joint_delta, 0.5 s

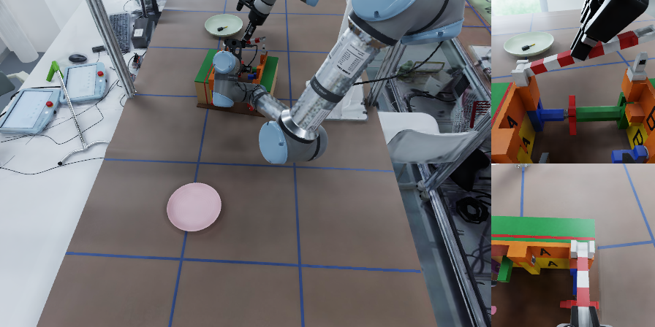R joints 26 -57 121 -109 81 80, 437 -149 222, 44 -8 -89, -17 -99 0, 14. L joints -38 -133 -71 -163 -133 4, 460 -21 165, -11 -75 -65, -99 16 -3, 76. Camera 377 1112 1026, 3 -58 -82, -100 -4 0

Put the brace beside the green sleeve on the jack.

R473488504511439519486 L500500500500500500501
